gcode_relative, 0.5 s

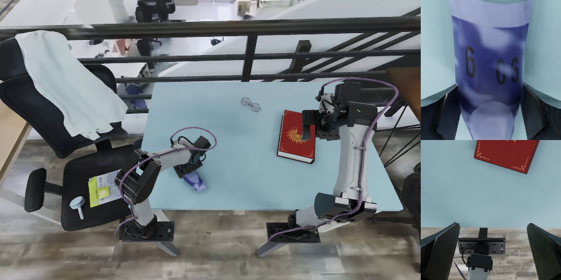R 271 -343 306, 48 0 -88, 1 -100 1, 87. L 271 156 19, 33 31 -89, 58 -81 -6, 68. Camera -181 30 974, 55 1 -84, 1 -100 -1

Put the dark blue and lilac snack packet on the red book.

T2 G91 G1 X-0.6 Y-0.6 Z-2.5 A0.4 B0.2 C-0.2 S27.6
